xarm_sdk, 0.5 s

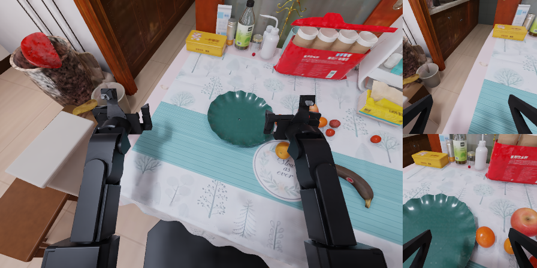R 550 -234 121, 93 0 -37, 1 -100 2, 99. L 559 235 140, 94 0 -34, 0 -100 0, 99. Base. Camera 217 23 568, 50 0 -87, 0 -100 0
right.set_servo_cartesian([550.0, -234.2, 121.1, 177.1, -68.1, 3.0])
right.set_gripper_position(844)
left.set_servo_cartesian([559.1, 234.9, 140.1, 179.7, -70.0, 0.5])
left.set_gripper_position(841)
base.move(0.0, 0.0, 0.0)

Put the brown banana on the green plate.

right.set_servo_cartesian([550.0, -234.1, 121.3, 177.1, -68.1, 3.0])
left.set_servo_cartesian([559.1, 234.9, 140.0, 179.6, -69.9, 0.6])
left.set_gripper_position(840)
base.move(9.0, 0.0, 0.3)
